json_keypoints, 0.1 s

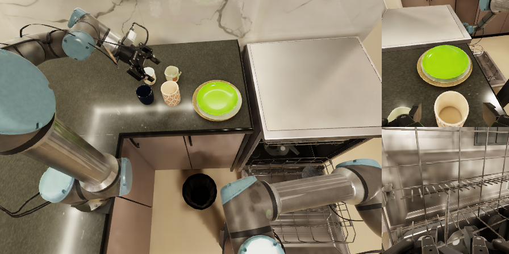R 527 -753 370, 20 47 -86, -27 87 41, 42. L 502 205 1045, 11 -69 -72, -99 -16 0, 87. Camera 33 -155 1662, 40 21 -89, 33 -94 -7
{"right": {"points": [502.3, -808.7, 473.2, 535.2, -779.8, 357.2, 518.3, -725.5, 382.7]}, "left": {"points": [488.2, 287.4, 1130.8, 448.7, 196.1, 1044.7, 554.8, 213.4, 1044.9]}}

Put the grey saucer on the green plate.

{"right": {"points": [500.2, -810.4, 465.8, 533.3, -777.1, 351.0, 516.4, -723.9, 378.5]}, "left": {"points": [488.2, 287.5, 1130.7, 448.7, 196.2, 1044.7, 554.8, 213.5, 1044.9]}}
